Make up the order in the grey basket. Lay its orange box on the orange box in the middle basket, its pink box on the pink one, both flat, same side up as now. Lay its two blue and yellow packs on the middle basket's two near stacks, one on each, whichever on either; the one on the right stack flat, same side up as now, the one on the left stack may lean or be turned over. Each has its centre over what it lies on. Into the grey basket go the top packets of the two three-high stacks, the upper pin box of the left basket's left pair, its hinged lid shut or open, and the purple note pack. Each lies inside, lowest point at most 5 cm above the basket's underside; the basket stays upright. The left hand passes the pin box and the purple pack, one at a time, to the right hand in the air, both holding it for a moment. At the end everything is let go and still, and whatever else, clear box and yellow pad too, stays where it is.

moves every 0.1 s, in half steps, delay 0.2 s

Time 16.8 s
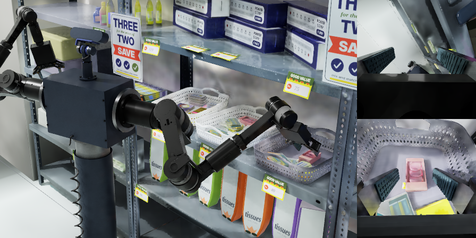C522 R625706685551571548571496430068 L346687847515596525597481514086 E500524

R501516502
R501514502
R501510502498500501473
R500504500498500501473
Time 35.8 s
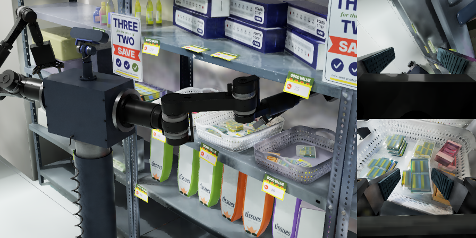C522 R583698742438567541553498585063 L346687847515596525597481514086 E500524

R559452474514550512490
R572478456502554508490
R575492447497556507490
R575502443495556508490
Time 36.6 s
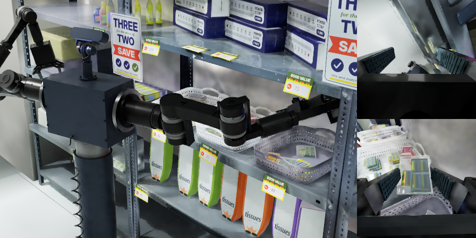C522 R609688727476555580596504526063 L346687847515596525597481514086 E500524

R560548421479550501490
R552562417473542498490
R538554432475526494490
R525544449478514490490
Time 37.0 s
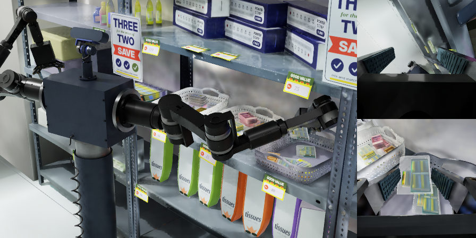C522 R624699709508568573598506483063 L346687847515596525597481514086 E500524

R512536478485506495490
R504532502493500500490
R501518506498500501514
R499506503500500500512
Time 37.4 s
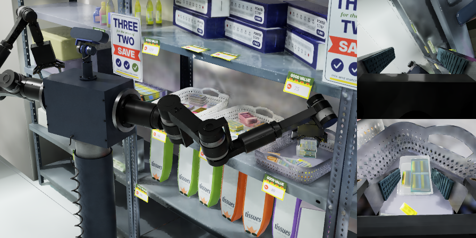C522 R628706703516574565597500476063 L346687847515596525597481514086 E500524

R500500500500500500510
hold
hold
hold
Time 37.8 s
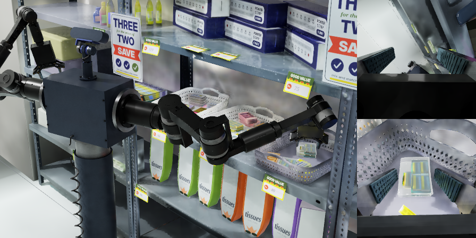C522 R628707703516575565597500476073 L346687847515596525597481514086 E500524

hold
R493484500503498501500
R487468498507494503500
R463474497523496503500
R436484499536498501500
R421494462518506503500
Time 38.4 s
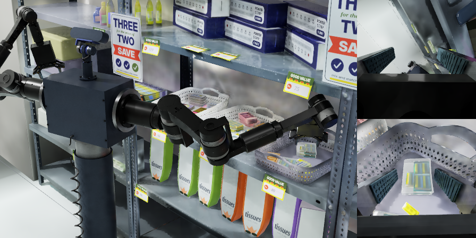C522 R623702705513569572598503480073 L346687847515596525597481514086 E500524

R415496433499512503500
R424494436488512500500
R433494445483510503500
R431490444474508504500
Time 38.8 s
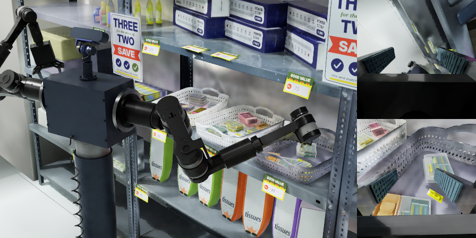C522 R607703695515566573597506475073 L346687847515596525597481514086 E500524

R426492440465510505500
R448500461472506501500
R473510483483500499500
R487508494491500501500
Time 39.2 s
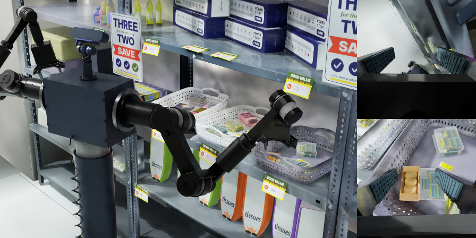C522 R592702683516580557594504468073 L346687847515596525597481514086 E500524

R496502498
hold
hold
hold
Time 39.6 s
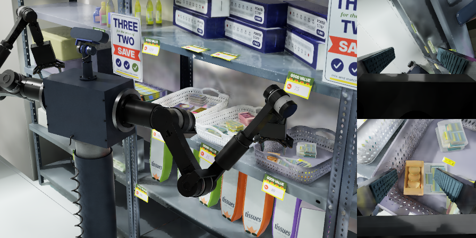C522 R589703681517584552594502467073 L346687847515596525597481514086 E500524

R502512503
R501524506
R501526506499500503500
R501524506
R499514503498500501468
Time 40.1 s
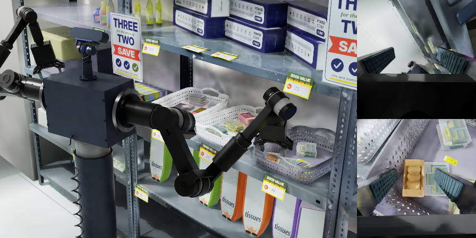C522 R590706682517584552594502467073 L346687847515596525597481514086 E500524

R500506500500502500468
R500502500500500500477
R500500500500500500493
R502500499500500500492
